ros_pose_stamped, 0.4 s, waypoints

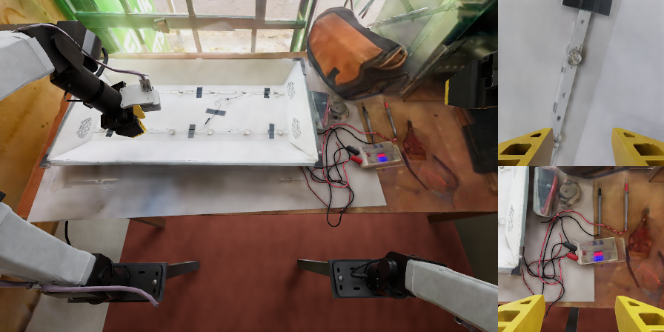R 275 -342 313, 46 2 -89, 2 -100 -1, 47. L 375 272 105, 9 -26 -96, -97 -24 -3, 39. Camera 56 -3 563, 39 -1 -92, -1 -100 0
right_pose: {position: {x: 0.2748, y: -0.3419, z: 0.3127}, orientation: {x: -0.972, y: -0.007, z: -0.236, w: 0.008}}
right_gripper: {position: 0.0474}
left_pose: {position: {x: 0.3747, y: 0.2716, z: 0.1053}, orientation: {x: 0.779, y: -0.612, z: 0.118, w: 0.072}}
left_gripper: {position: 0.0387}

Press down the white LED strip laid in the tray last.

right_pose: {position: {x: 0.2748, y: -0.3417, z: 0.3126}, orientation: {x: -0.971, y: -0.007, z: -0.238, w: 0.004}}
right_gripper: {position: 0.0481}
left_pose: {position: {x: 0.3252, y: 0.3074, z: 0.2085}, orientation: {x: 0.927, y: -0.335, z: 0.169, w: 0.022}}
left_gripper: {position: 0.0940}
